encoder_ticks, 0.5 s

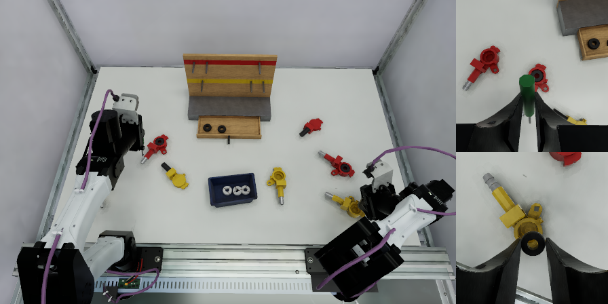R joints -57 56 33 -59 -41 -80, 151 -382 76, 61 27 -74, 43 -90 3, 30. L joints -2 58 39 -9 6 3, 330 279 175, 88 -13 -47, -15 -99 -1, 15. Camera -174 16 938, 50 0 -87, 1 -100 0
1398,2684,2428,1371,1577,1136,30,2026,2706,2494,1948,2115,2086,15

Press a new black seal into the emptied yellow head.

1393,2701,2416,1370,1547,1122,0,2026,2706,2494,1948,2115,2086,0
